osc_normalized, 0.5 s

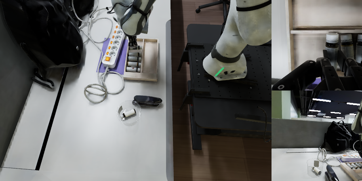R 444 -123 51, -20 -1 -98, 1 100 -1, 22. Camera 383 585 875, 4 -45 -89, -100 -7 -1

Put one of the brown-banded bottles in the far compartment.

[-0.010, 0.000, -0.016, -0.008, -0.065, 0.002, 1.00]
